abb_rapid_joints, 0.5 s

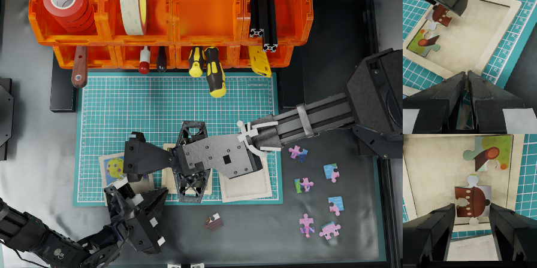R joints 15 30 -4 -4 65 21, -105 -17 37, 7 -1 -100, 99 -7 7, 28. L joints -45 33 18 73 63 -116, -165 50 20, 55 -65 -52, -83 -47 -29, 0. Camera -186 -10 790, 19 -3 -98, -2 -100 3
T_ROB_R: MoveAbsJ [14.9,30.4,-4.4,-3.9,65.4,20.6], vmax, fine, tool0;
T_ROB_R: g_MoveTo 28.0;
T_ROB_L: MoveAbsJ [-44.7,33.0,18.4,73.3,63.1,-116.2], vmax, fine, tool0;
T_ROB_L: g_MoveTo 0.0;

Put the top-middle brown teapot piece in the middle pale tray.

T_ROB_R: MoveAbsJ [14.2,31.3,-4.6,-3.6,65.2,20.2], vmax, fine, tool0;
T_ROB_R: g_MoveTo 24.0;
T_ROB_L: MoveAbsJ [-44.5,33.9,18.3,73.6,62.8,-117.8], vmax, fine, tool0;
